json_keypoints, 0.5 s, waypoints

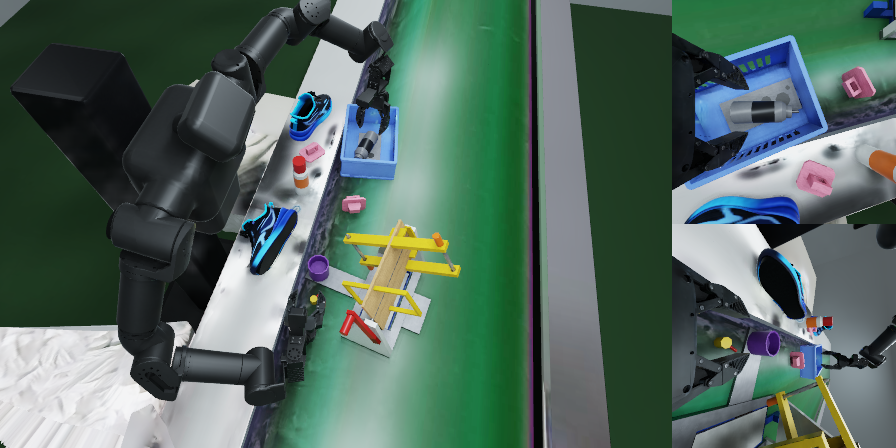R 251 -92 38, -15 92 -38, 99 15 -1, 63. L 304 570 80, -5 -20 -98, -96 27 -1, 76. Camera 441 -513 1197, -13 50 -86, 97 24 -1
{"right": {"points": [268.5, -201.6, 83.1, 209.7, -98.2, 38.5, 292.0, -85.4, 37.6]}, "left": {"points": [309.6, 594.4, 197.9, 258.0, 582.9, 80.0, 350.1, 557.5, 80.9]}}

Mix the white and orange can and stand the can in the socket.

{"right": {"points": [215.6, -16.8, 149.5, 137.9, 78.0, 106.3, 234.0, 104.5, 106.7]}, "left": {"points": [309.6, 594.3, 197.9, 257.9, 582.8, 80.1, 350.1, 557.5, 80.9]}}
